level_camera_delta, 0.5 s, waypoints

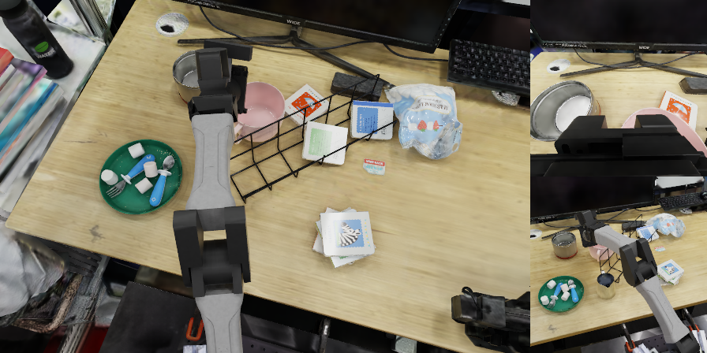R -67 693 512, 17 61 77, 98 -1 -21, 10. Camera 753, 0 91 41, 100 0 0

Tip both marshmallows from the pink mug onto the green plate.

R500500498499501501526
